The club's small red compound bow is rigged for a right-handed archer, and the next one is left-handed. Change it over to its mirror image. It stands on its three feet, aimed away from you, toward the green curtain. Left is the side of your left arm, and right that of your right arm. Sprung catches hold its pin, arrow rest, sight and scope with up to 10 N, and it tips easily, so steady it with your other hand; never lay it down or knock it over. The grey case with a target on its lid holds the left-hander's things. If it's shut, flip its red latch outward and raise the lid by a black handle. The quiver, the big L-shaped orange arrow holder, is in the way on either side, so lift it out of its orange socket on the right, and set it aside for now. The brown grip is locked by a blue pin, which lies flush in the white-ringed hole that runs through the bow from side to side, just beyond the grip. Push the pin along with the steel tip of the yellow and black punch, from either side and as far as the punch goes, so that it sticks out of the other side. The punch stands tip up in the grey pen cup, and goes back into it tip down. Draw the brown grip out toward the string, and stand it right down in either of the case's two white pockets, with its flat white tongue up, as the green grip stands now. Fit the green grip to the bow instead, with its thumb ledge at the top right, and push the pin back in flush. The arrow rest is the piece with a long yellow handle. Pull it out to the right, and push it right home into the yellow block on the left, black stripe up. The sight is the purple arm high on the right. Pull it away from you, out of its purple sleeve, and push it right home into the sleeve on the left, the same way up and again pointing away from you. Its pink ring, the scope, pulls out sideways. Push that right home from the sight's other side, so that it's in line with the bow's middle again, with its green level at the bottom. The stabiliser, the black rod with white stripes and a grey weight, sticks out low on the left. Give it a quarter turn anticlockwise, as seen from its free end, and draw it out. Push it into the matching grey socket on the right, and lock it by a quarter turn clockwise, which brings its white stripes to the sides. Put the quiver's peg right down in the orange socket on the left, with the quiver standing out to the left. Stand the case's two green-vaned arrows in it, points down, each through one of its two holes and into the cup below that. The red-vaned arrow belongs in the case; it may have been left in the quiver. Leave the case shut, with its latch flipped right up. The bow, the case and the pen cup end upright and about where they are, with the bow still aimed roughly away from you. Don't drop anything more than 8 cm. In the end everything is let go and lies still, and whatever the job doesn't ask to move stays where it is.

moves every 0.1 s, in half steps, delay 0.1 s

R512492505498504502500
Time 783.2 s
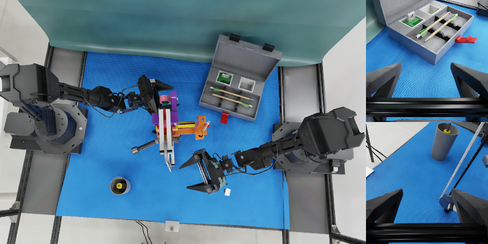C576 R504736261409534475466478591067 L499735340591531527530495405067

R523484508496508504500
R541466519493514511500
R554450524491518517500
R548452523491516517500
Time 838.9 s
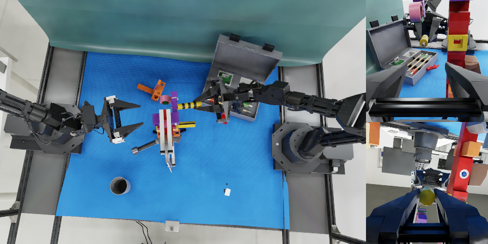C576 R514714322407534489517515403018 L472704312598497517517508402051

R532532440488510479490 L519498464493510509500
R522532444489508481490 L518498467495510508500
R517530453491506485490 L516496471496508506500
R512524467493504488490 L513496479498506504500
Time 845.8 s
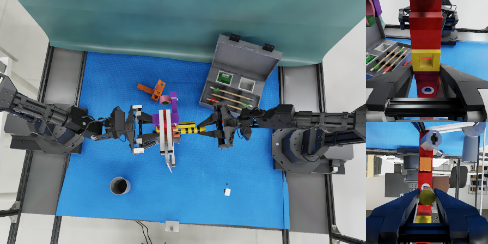C576 R517720303413548492511503401018 L491707302599510506506503400030

R490506501
R486504501
R482504499
R500500500 L504500502
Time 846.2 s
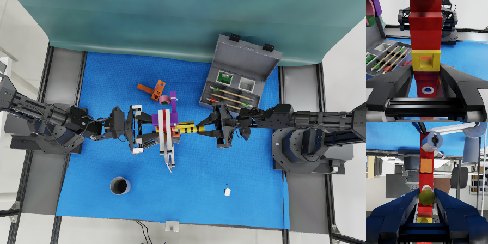C576 R516721303413549492511503401018 L490707302599510506506503400030

R500500500 L504500502
L504500502
L506498500
L504500500
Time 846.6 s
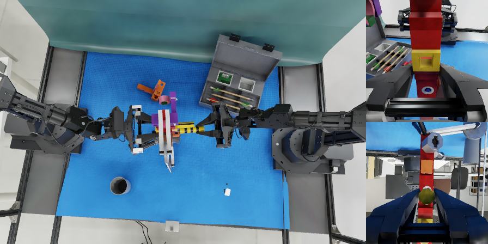C576 R516721303413549492511504401018 L490707302599510506506503400030

R500500500500500498490 L504500500
R502500500500502496490 L504500500
R504500500502502494490 L504500502
R506500500502502494490 L504500500
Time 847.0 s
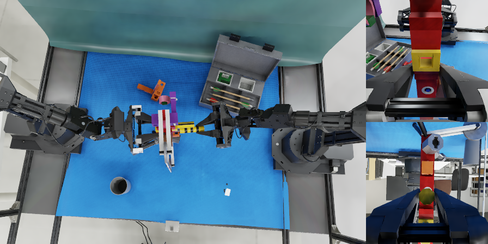C576 R516721303414551493510503401018 L490707302599510506506503400030

R506498498502502494490 L504498500
R506498500502502494490 L504500500
R502498500 L504500500
R498498500
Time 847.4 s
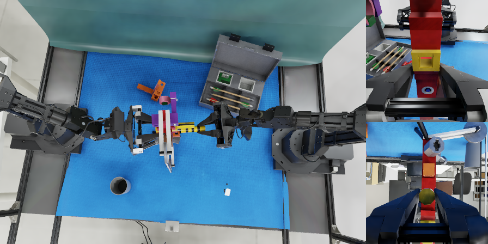C576 R517721304416554494508502400018 L490707302599510506505503400030

R496498498
R494498498
R494502496
R494504498
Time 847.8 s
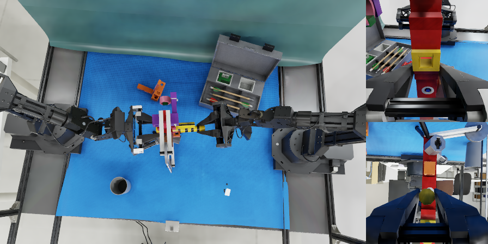C576 R517721304416554495508503400018 L490707302599510506505503400030

R494504498
R492504497
R488504497
R482504497
R478500496
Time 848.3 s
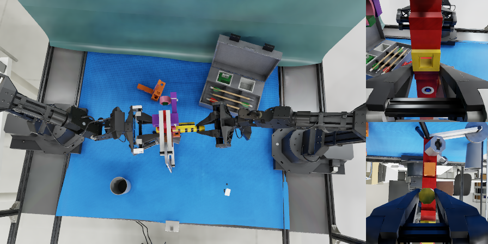C576 R517721304416554495508503400018 L490707302599510506505503400030

R474494496
R500500500500500500490
R500500500
hold
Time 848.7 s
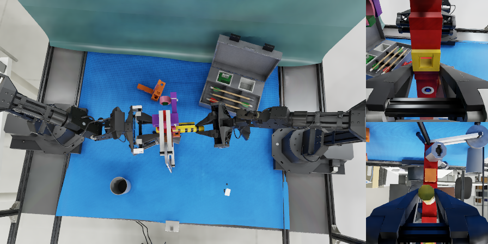C576 R516724304417556496508504400018 L490707302599510506505503400030

hold
hold
hold
hold
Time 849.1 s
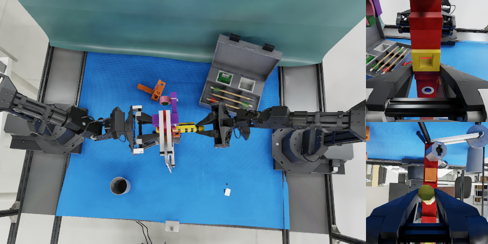C576 R516723304417556496508504400018 L490707302599510506505503400030

R500496498498500496490
R502496496498500494490
R502494498502500494490
R502494498504500494490
R502494498504500494490
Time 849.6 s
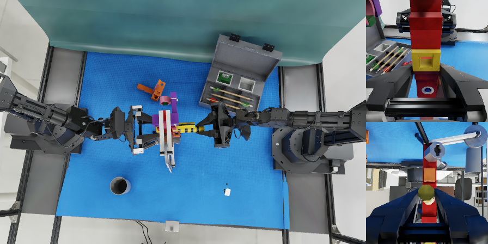C576 R516723304419558495507501400018 L490707302599510506505503400030

R502492498504500494490
R502494498504500494490
R502494498506498494490
R502494498504498494490
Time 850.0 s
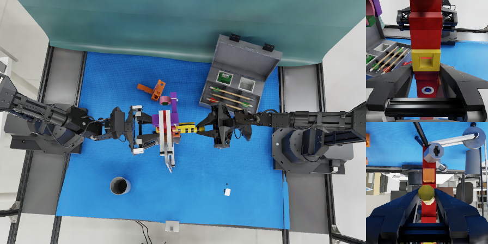C576 R517722303421561495507501400018 L490707302599510506505503400030

R502492498504500496490
R502492500504500496490
R502492498504500496490
R502492498504500494490
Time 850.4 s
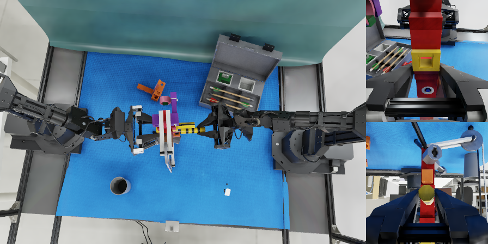C576 R517722303424564495507501400018 L490707302599510506505503400030

R502492498504500494490
R502492500
R500490500504500496490
R496492500
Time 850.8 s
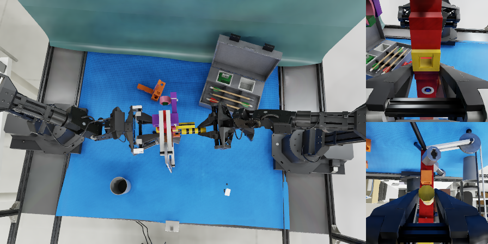C576 R518721302426568495507501400018 L490707302599510506505503400030

R494494498
R492496501
R492498501
R490500501
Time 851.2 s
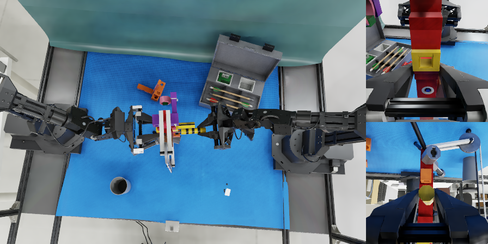C576 R518720302427568495508502400018 L491707302599510506505503400030

R490502501
R490502501
R490504501
R486502501
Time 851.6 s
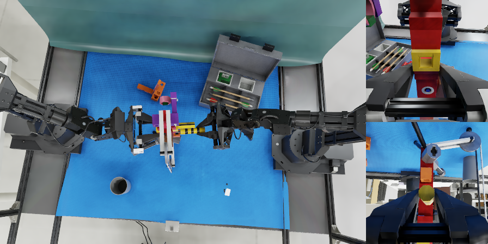C576 R517720302427568496508502400018 L491707302599510506505503400030

R480502499
R476498500
R472494500
R468486498501502508490
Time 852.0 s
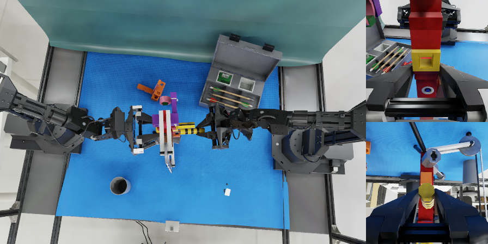C576 R517722302429570495508501400018 L491707302599510506505503400030

R464482499501504508490
R460476497501504510490
R456470497501502512490
R454466495501502514490
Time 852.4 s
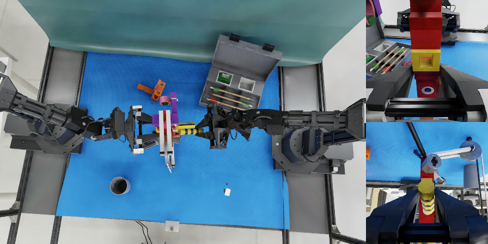C576 R516725302431573495507500400018 L490707302599510506505503400030

R452460496501502516490
R500500500500500500490 L500500504
R500500500
L500500506
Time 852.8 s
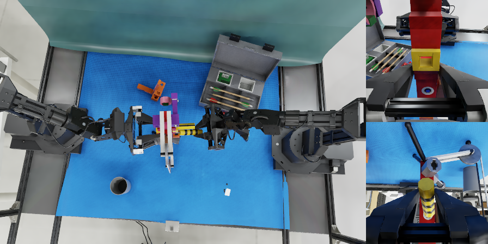C576 R515727302432573494508499400018 L490707301599510505505503400030

R496496502 L500500506
R496496502
R506496504 L500500504
R516496503 L500500504
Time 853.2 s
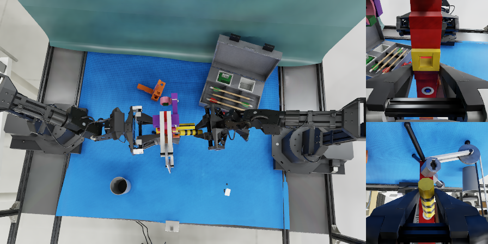C576 R515726302432573494508499400018 L490707301599510505505503400030

R529498508502502504490 L500502504
R541508511504502502490 L500500504
R545522533517506509490
R546534553529508514490
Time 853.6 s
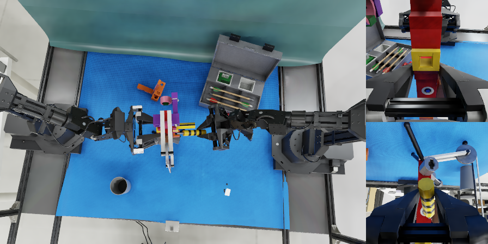C576 R519726302430571495510502401018 L491707302599510506505503400030

R528536560537512515490
R512534555539516513490
R497526540541516507490
R494524523542514501490
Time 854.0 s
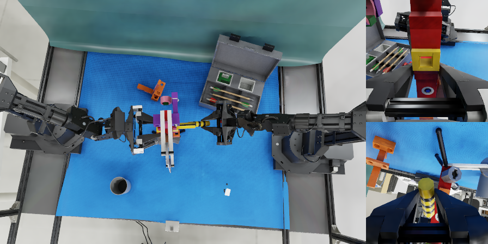C576 R521729311424563514503525403018 L491707302599510506505503400030

R501514510540518495490
R510508503539522491490
R516496499537524489490
R518488497539524489490
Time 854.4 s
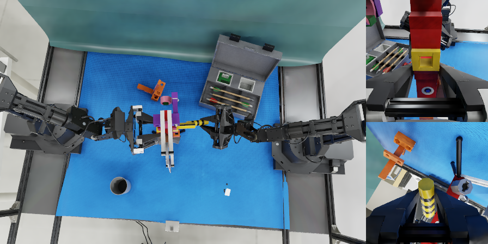C576 R521730312427559536497549413018 L491707302599510506505503400030

R516480497541522489490
R516478497543520487490
R508474495543518487490
R504474494543516487490
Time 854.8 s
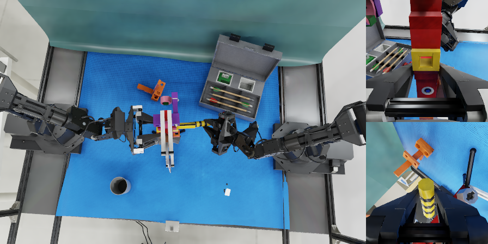C576 R524726311438553557491568427018 L491707302599510506505503400030

R497472490543514489490
R493474486545514487490
R491472481545514487490
R490472477545512489490
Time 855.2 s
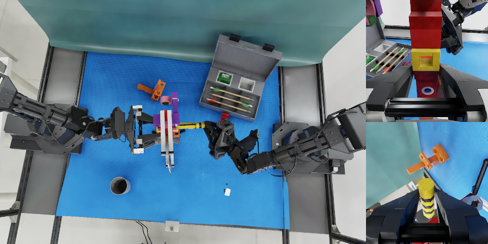C576 R524723308449543574493584446018 L491707302599510506505503400030

R488474479539510491490
R489480481532506496490
R489482485524504496490
R491484487522504496490
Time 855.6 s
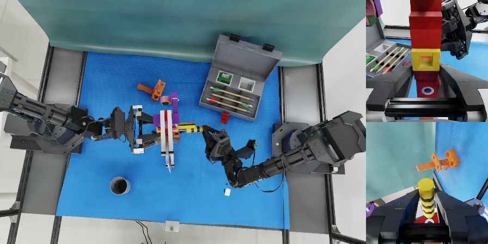C576 R522720305457531584496593463018 L491707302599510506505503400030

R493486488518502499490
R487488493512500501490
R484490497508498501490
R486490499508498503490
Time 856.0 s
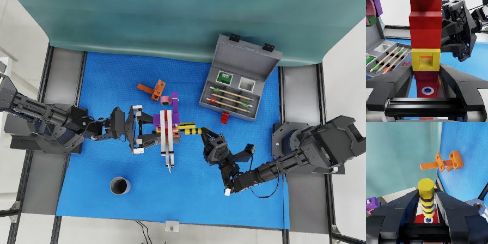C576 R521719303459527587498595469018 L491707302599510506505503400030

R492490501506498504490
R496490502506498504490
R496490502506498504490
R496490504506498504490
R496490504506500504490
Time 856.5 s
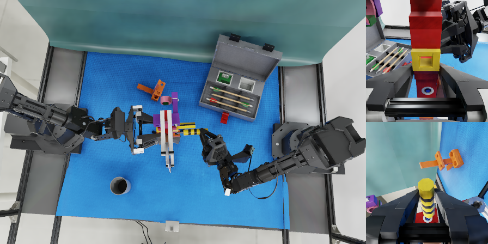C576 R520719302459527587498595470018 L491707302599510506505503400030

R498494502
R498496502
hold
hold
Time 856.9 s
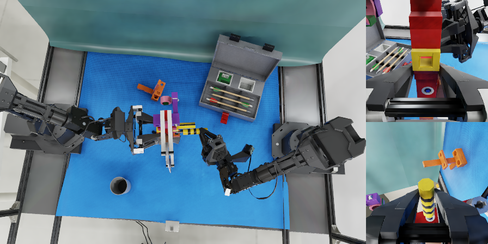C576 R520718302458525587497596472018 L491707302599510506505503400030

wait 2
R498500504
R496502506
R494502506498500498490
R494502506
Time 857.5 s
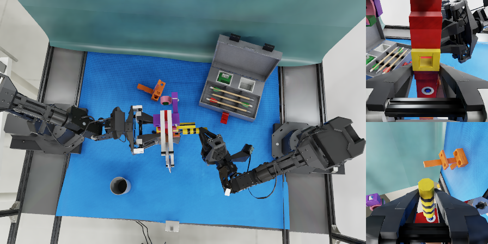C576 R519718303458524588497596472018 L491707302599510506505503400030

R494502502
R494500502
hold
hold
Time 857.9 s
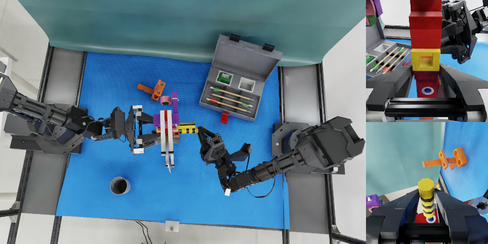C576 R518718303459525587496596471018 L491707302599510506505503400030

hold
hold
R500502500
R500504500500500498490
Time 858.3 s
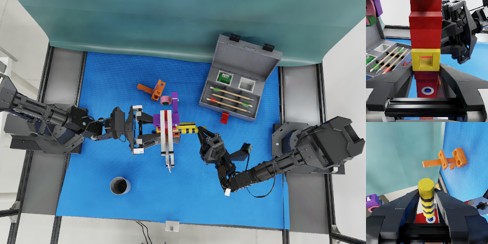C576 R518718304459525587497596471018 L491707302599510506505503400030

R500504498
R498502500
hold
hold
